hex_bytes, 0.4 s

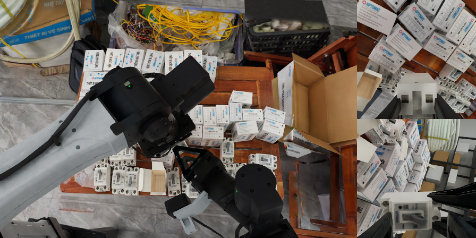R 10 524 119, -67 39 64, -34 -92 20, 50. L -16 514 162, 14 98 15, 84 -20 51, 30. Camera 703, 0 93 36, 100 0 0

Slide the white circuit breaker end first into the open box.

8048008017F88028017D08008007F67F8801800D83
